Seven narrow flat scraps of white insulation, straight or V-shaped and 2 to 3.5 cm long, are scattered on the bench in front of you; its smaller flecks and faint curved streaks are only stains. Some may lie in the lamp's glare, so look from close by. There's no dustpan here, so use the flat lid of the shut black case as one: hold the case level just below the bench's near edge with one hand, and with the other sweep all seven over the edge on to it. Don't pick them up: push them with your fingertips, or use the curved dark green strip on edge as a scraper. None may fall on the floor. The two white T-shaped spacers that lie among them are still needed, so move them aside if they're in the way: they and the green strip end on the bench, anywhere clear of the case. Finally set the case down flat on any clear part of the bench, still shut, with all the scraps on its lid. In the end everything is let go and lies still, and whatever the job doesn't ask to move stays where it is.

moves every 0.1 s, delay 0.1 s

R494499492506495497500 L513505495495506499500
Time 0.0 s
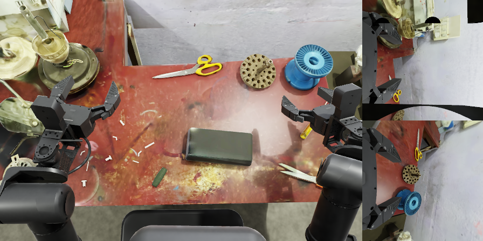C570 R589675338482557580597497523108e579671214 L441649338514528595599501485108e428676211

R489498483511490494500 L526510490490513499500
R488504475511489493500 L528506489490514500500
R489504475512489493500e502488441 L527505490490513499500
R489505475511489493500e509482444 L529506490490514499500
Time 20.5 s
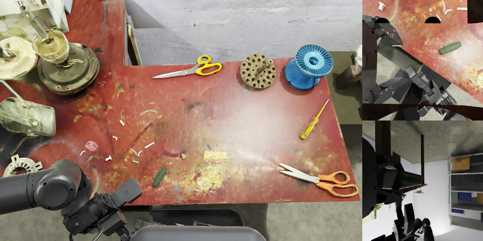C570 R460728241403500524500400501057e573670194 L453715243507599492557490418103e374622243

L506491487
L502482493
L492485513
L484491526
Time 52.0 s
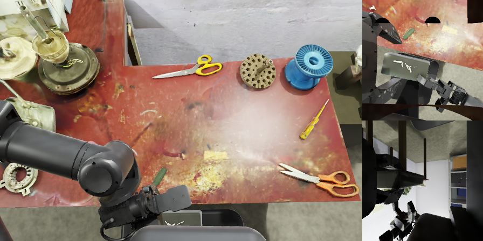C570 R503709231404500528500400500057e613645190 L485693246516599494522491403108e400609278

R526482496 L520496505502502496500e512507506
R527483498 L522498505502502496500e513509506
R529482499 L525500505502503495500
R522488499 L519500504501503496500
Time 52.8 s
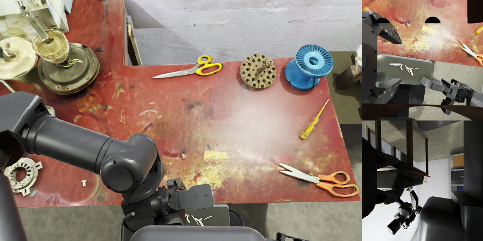C570 R524698237404499528501400501057e626628199 L505691251528596498512495401108e412614283

R525504523 L530500507502504494500
R525503523 L530501506502503494500
R525506523 L530500506502503495500
R524508523 L530500505502504495500
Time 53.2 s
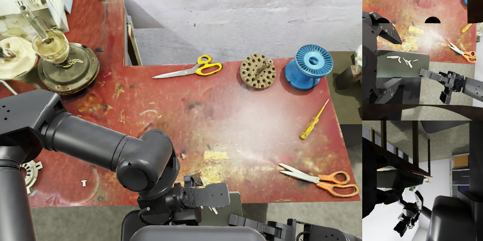C570 R532698246404500527501400501057e627627203 L515691253535594500506498400108e419616285

R515512514 L530500507502504494500e516515501
R506515507 L530501506501504494500e515516500
R502510500 L518512503500502497500
R501504499 L505523500
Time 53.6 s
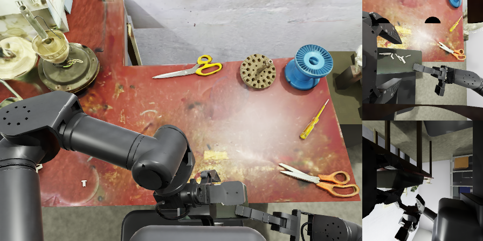C570 R537702251404500527500400500057e626630204 L527692256543590501500501400108e425620286

R501502499 L499527497
R501502499 L499524496
R501502499 L499520498
R502502498 L499519498e498516493
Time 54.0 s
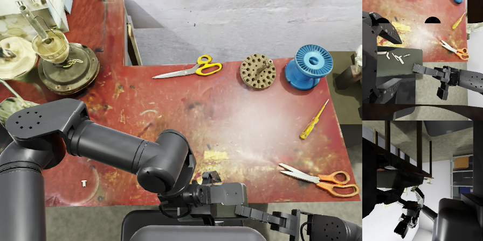C570 R537703251404500527500400500057e626631204 L528702256543590501500501400108e425627284

R501502498 L499518499e498516493
R501502499 L500517497
L500510499
L499505498
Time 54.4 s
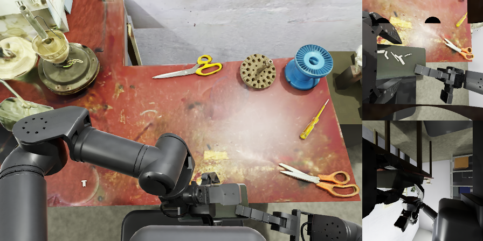C570 R537703251404500527500400500057e626631204 L528707256543591501500501400108e425631283

L500502499500499500480
L500502499500499500480
L500502498499500500484
L500502499499500500485
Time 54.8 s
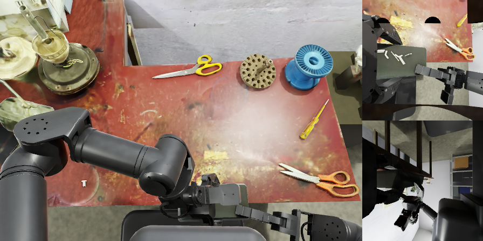C570 R537703251404500527500400500057e626631204 L528707257543590501501501400104e425631282

L500502499500500500485
L499502499500500500485
R500500499500500500521 L499501499
R500500499500500500521 L500502498
